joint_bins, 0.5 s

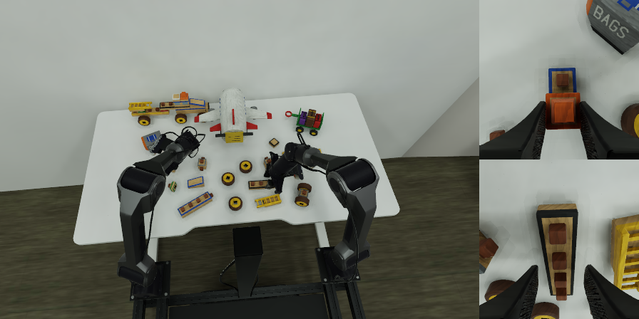R joints 21 111 -59 31 40 90, 307 -116 38, 1 34 -94, -100 4 0, 43. L joints -24 120 -80 37 59 -111, 408 255 60, 20 46 -87, 91 -40 0, 31. Camera -145 19 1007, 50 -3 -87, -7 -100 -1

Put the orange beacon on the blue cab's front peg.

128 128 128 128 128 128 112 128 128 129 128 127 127 0
